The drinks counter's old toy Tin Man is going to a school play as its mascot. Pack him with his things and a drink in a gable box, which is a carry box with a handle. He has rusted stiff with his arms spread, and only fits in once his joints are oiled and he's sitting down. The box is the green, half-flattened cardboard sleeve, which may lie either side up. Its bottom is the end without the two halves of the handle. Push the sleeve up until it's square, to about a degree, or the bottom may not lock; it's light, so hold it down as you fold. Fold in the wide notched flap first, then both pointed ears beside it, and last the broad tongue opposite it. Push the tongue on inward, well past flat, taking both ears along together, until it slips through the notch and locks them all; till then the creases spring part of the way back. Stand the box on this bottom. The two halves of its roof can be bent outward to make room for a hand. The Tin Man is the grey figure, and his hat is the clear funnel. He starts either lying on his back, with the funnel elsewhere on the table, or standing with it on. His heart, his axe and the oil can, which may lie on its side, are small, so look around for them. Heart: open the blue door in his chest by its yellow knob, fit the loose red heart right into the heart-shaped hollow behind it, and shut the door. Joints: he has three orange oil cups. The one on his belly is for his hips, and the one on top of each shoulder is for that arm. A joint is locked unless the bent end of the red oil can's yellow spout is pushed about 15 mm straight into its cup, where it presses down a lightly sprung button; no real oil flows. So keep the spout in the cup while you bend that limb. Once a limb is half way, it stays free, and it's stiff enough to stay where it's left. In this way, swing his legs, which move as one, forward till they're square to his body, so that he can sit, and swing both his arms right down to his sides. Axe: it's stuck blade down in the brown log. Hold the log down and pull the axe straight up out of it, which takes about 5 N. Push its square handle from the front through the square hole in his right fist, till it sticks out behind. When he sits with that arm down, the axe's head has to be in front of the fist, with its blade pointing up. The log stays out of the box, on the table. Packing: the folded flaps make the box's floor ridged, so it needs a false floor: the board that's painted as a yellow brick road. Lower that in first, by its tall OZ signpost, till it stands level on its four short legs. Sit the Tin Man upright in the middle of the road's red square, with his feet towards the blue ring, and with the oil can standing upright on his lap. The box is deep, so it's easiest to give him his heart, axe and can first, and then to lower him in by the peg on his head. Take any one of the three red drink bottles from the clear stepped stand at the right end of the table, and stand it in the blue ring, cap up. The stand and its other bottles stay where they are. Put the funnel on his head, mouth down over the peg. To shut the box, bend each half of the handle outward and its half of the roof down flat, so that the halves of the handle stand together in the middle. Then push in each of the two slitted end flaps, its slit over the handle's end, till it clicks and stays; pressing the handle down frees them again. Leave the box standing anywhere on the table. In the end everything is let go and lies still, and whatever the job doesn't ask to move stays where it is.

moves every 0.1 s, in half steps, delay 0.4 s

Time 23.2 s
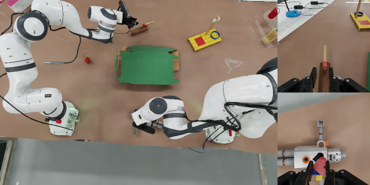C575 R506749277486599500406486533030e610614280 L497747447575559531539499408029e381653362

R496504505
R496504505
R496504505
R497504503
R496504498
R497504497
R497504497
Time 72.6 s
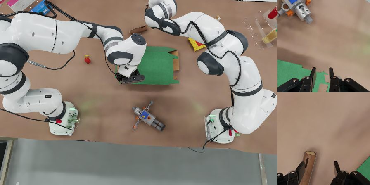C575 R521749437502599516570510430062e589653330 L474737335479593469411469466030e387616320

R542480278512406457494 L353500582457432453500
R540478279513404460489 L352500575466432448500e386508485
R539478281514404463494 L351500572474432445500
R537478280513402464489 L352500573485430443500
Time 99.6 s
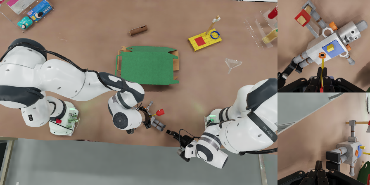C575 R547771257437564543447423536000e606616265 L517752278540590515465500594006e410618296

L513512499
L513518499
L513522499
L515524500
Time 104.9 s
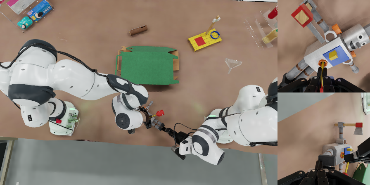C575 R538760261438567541445426538000e620612269 L519759278540590515465500594006e416622298

R459470543505504502500 L502500496
R467482540505504502500 L502500496
R475494533 L502500496
R484506526 L502500496
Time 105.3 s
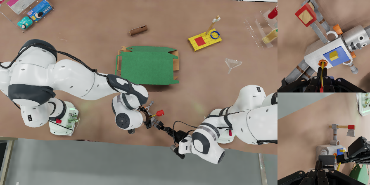C575 R534755263437566540446425537000e626611269 L519759278540590515465500594006e416622298

R489510521 L502500496
R491512520 L502500496
R491512520 L502500496
R491512520 L502500496
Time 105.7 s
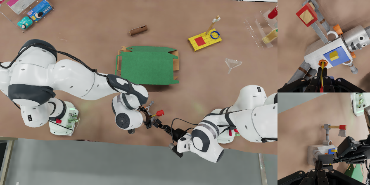C575 R531751265436564542447423536000e628610269 L519759278540590515465500594006e416622298

R491512520 L502500496
R491512520 L502500496
R491512520 L502486496
R491512520 L502470496
R491512520 L502456496
R491512520 L502442496
R491512520 L469404486
R491512520 L437370475
R491512520 L394356482504502495494
R494514519 L357358503509502495494
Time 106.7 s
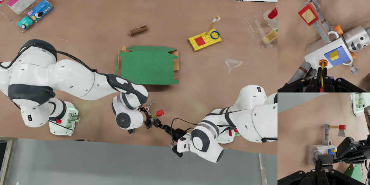C575 R531751265436564542447423536000e629610269 L519759278539591514464501593006e414620297

R488510523 L327376536511502496494
R482508527 L315390554512502497494
R473504532 L312396560511502496494
R470502533 L312400560509500495494
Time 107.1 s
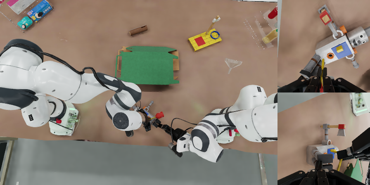C575 R531751265436564542448423537000e628610269 L513744272539592511464504593006e399615292

R470504533 L358426545507500494494
R472506529 L402452529506500496494
R473510527 L439478519
R475512528 L464494513
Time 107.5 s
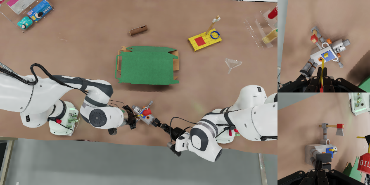C575 R528749267436564543448423537000e628610270 L491730278539591513464502593006e370610284

R469514530 L476500509
R467518531 L479502508
R467520529 L482500507
R471524527 L482500507
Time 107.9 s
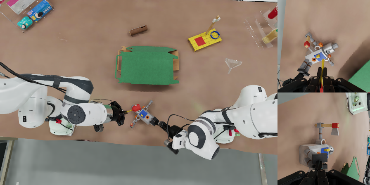C575 R525747270436563543448422536000e628610271 L481724280542590515464501593006e351613283

R481528518 L482500507
R488530512 L482500507
R517504492498498495500 L482500507
R539480476498498495500 L483498508
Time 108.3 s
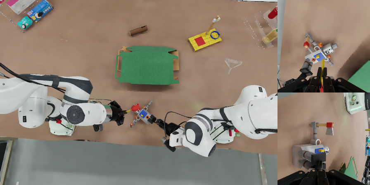C575 R521746274435563544449422536000e626610271 L481724280541590515464501593006e350613283

R540480478 L487496505
R532480486 L490496502
R524488500 L493498501
R517498505 L496498500
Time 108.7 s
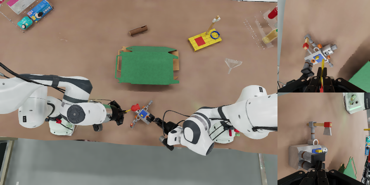C575 R520746273437564543447423537000e627610271 L480725281540590515464500593006e349613283

R515504506
R514506504
R512506503
R512506503
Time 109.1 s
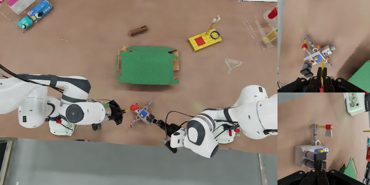C575 R523742271436564542447424537000e632610270 L479724281540590515464500593006e348614283

R511506505
R511506505
R509506504
R509506504
R509506504
R509506504
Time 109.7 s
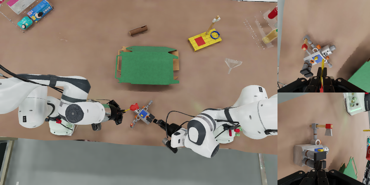C575 R523742271436565542447424537000e633610270 L479724281540590515464500593006e347614283

R509506504
R509506504
R507502503
R503500503
hold
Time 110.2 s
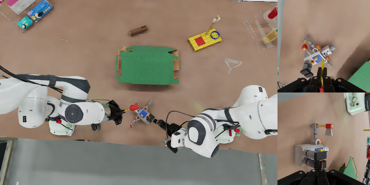C575 R523743271436565542447424537000e633610270 L478724281540590515465500594006e347614283

hold
hold
hold
hold
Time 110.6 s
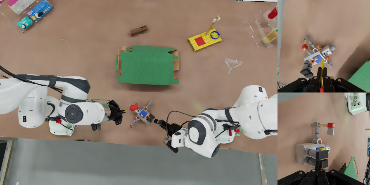C575 R524743271437565542446424536000e634610270 L478724281540590515465500594006e347614283

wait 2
R496460509507496484500 L494494454498508499494
R494422515512488468500 L489488406498514499494
R482404525516476444514e587502510 L484482362498520499494
R471394531514462428508e573500528 L482474342500520500494
R455406544512452413518e526498544 L484472338498520499494
R442422549509440399509e480496550 L485470339498520499494
R426456549506432387522e417496551 L487474339497518501494
R414486552502424376513e354502545 L488478338497518501494
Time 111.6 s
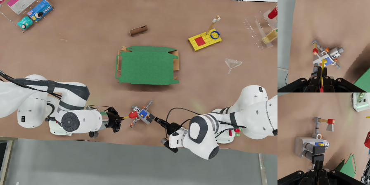C575 R525736274447571547435431530012e639610270 L476723266541590512473500596006e346615284

R404520545497416368526e301512535 L490482334497518503494
R394550539488410362517e253528525 L491484330497520503494
R385578533478406360526e216548516 L496492378496512505494
R379596528471404361520e191574509 L502498425498506505494
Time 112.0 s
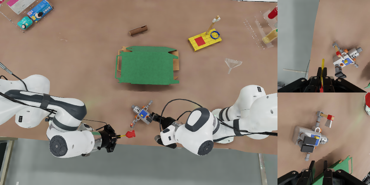C575 R520727280461581544415450516031e641610273 L473718242545589507485499599006e345615285

R374608524462402363523e176604507 L508504466
R372616518452404370514e170640511 L509504484
R370622517443408377515e174676521 L509502489
R372624518436414387507e186716529 L508500491
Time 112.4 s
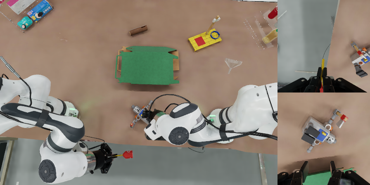C575 R514727285488592537401490493059e625611276 L470716223545589503494500600006e349614283

R369636521439430406500e214746534 L510500491
R356636520442444427500e247778535 L510500491
R358594516457464457500e313734529 L510500493
R359546513470478483500e373680521 L510500493
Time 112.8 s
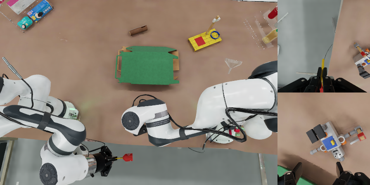C575 R506738287527593523418535455076e596622278 L470716222544590503494500600006e351613283

R373504512482490501500 L510498493
R408476510491498505500 L510498493
R456482507 L510498493
R480502506 L510500493
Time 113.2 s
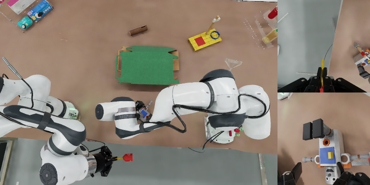C575 R500758288554583513445546431076e571643281 L470716222544590503494500600006e351613283

R490518509 L510500493
R495526511 L510500493
R497524512 L509500495
R497522512 L509500495
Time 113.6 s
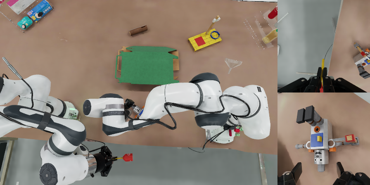C575 R489752288550586510444541428076e565652282 L471716222544590503494500600006e351613283

R497518512 L508500497
R497518512 L508500497
R497518512 L508500497
R497518512 L508498497
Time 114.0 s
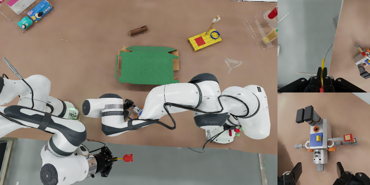C575 R488753288550586510444541428076e565653282 L471716222543590502494500600006e352613283

R497518512 L508498497
R497518512 L507500499
R497520512 L507500499
R497520512 L506500501
R497518512 L506500501
R498514510 L506500501
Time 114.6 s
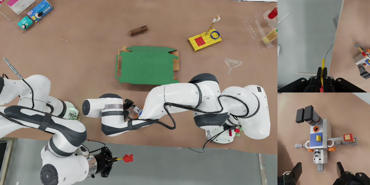C575 R488752288550586510444541428076e565653282 L471716221543590502493501600006e352613283

R498510510 L506498501
R498510510 L506498501
R498510510 L505500498
R498510510 L505500498
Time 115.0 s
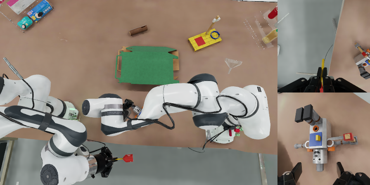C575 R488754288551585510445542428076e564654282 L471716221543590502493501600006e352613283

R498510510 L504500500
R498510510
R499508508
R499508508
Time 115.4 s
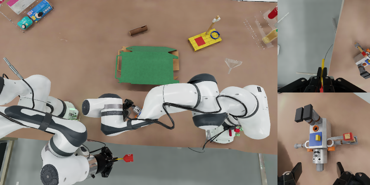C575 R488754288551585510445542428076e564655282 L471716221543590503493500600006e352613283

R499506508
R499506508
R499506508
R499506508
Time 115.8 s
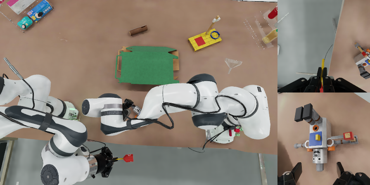C575 R488754289552585510445542428076e564655282 L471716221543590503493500600006e353613283

R499506508
R499506506
R498502504
R498500504
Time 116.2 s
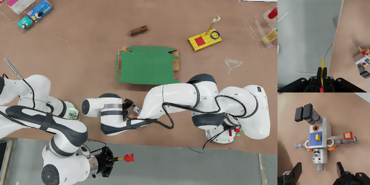C575 R488754289552585510445542428076e564656282 L472716222543590503493500600006e353612283

hold
hold
hold
hold
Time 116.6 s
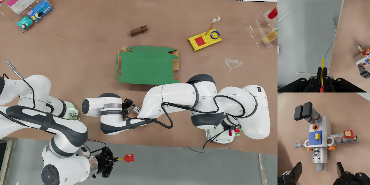C575 R488755289552585509445542428076e563656282 L472716221543590503493500600006e353612283

R517524505
R533546510502500501500
R537554510
R539560511
R535550509
R534542508502502505500
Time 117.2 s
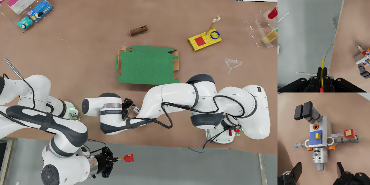C575 R489757290553584510445543428076e563657283 L472716221543590503493500600006e353612283

R530530507502502505500
R526522505501502507500
R521514503503502508500
R520510500503502508500
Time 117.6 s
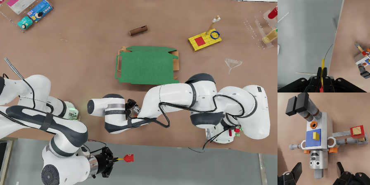C575 R494766291554583509446543428076e563657283 L472716221543590503493500600006e353612283

R520508500504502506500
R520510500504502506500
R519512502504502506500
R517512501504502506500
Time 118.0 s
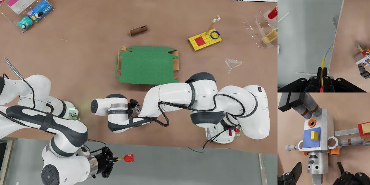C575 R496770292554584509445543428076e563656284 L472716221543590503493500600006e353612283

R514506502504502506500
R511502500503502508500
R508498501503502508500
R508496501503502508500
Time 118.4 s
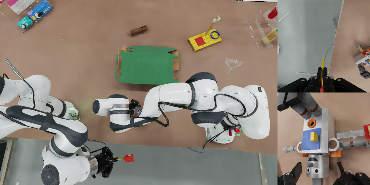C575 R498772292554583509446543428076e564655284 L472716221543590503493500600006e353612283

R508496501504502506500
R506496501504502506500
R507498499504502506500
R507498499504502506500
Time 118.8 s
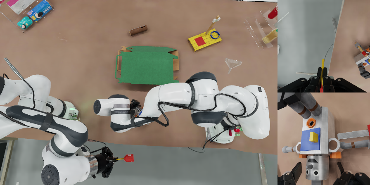C575 R498773292554584509446543428076e564655284 L472716221543590503493500600006e353612283

R507498499504502506500
R507498499504502506500
R507498499504502506500
R509496500
R513498501
R513502501
R511506500
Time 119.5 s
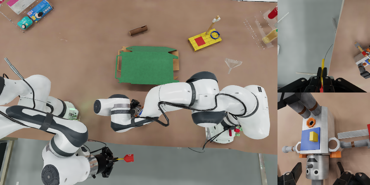C575 R497772292553585509444542428076e564654284 L472716221543590503493500600006e353612283

R509508500
R508508501
R506506501
R503502499
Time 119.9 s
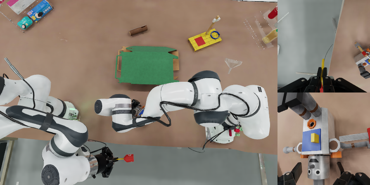C575 R498771292551585509443542429076e565652284 L472716221543590503493500600006e353612283

hold
hold
hold
R498500499500500500460
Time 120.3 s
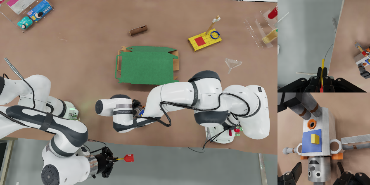C575 R499772292552585510444543429076e566652284 L472716221543590503493500600006e353612283

R499500497500500500460
R499500497498500499460
R499500497498500499460
R499500497498500499460
R501500498498500499460
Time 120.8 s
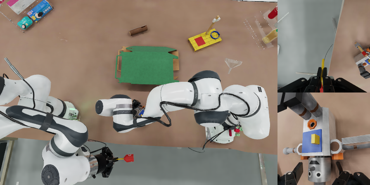C575 R499772292552585510444543429062e566652284 L472716221543590503493500600006e353612283

R501500498498500499460
R501500498498500499460
hold
hold
